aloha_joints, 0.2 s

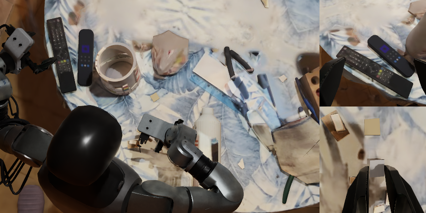R joints -47 -55 52 -44 14 67 48, 168 -77 22, -2 37 -93, 100 2 -2, 17. L joints -5 49 53 -43 1 84 -83, 223 281 163, 74 -30 -60, -37 -93 1, 82. Camera 31 -146 1291, 16 8 -98, 44 -90 0
[-0.084, 0.858, 0.924, -0.744, 0.019, 1.470, -1.440, 1.00, -0.816, -0.968, 0.904, -0.775, 0.249, 1.162, 0.839, 0.21]

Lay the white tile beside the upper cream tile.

[-0.084, 0.858, 0.924, -0.744, 0.019, 1.470, -1.440, 1.00, -0.804, -0.959, 0.923, -0.757, 0.232, 1.141, 0.831, 0.04]
